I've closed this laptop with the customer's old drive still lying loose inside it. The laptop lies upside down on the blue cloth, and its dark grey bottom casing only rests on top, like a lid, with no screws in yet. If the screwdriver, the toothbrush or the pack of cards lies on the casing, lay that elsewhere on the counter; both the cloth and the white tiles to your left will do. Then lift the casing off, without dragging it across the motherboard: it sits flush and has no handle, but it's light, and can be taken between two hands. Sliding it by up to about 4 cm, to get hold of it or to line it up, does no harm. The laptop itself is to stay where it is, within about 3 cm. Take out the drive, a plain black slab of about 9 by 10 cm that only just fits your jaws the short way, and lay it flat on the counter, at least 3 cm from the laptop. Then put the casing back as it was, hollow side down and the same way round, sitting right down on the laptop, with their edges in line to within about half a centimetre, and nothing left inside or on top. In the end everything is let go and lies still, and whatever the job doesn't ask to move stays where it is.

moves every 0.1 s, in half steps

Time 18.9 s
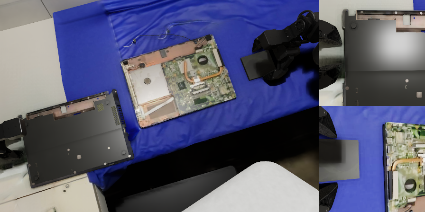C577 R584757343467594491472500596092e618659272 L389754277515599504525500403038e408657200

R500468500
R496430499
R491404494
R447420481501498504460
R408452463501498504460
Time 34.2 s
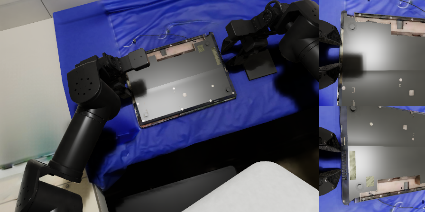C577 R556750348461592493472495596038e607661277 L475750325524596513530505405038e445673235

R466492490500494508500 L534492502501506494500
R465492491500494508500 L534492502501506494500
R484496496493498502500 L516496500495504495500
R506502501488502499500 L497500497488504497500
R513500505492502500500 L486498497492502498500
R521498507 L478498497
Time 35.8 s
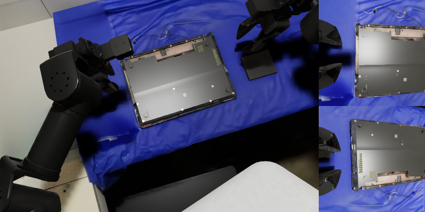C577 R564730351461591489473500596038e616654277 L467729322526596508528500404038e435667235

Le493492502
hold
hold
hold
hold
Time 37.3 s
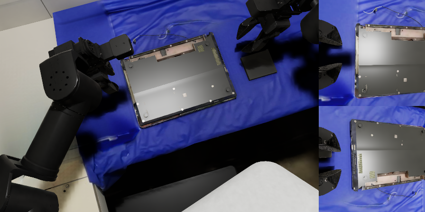C577 R564730350461591489473500596038e616654277 L467729322526596508528500404038e434666235

done
